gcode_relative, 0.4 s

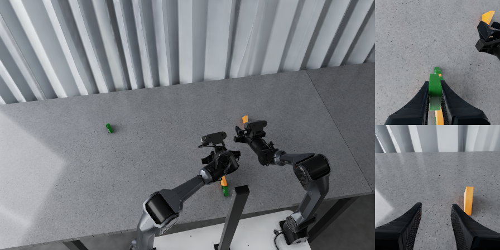R 439 -203 80, 93 15 -35, 11 -98 -14, 39. L 277 -41 164, 60 -6 -80, 0 -100 7, 13. Camera -319 202 1206, 59 -12 -80, -21 -98 0

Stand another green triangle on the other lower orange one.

T1 G91 G1 X21.0 Y-19.4 Z-6.2 A-5.6 B-5.0 C-4.7 S40.2
T2 G91 G1 X-30.7 Y-17.6 Z-8.0 A-0.3 B0.2 C-1.8 S0.0
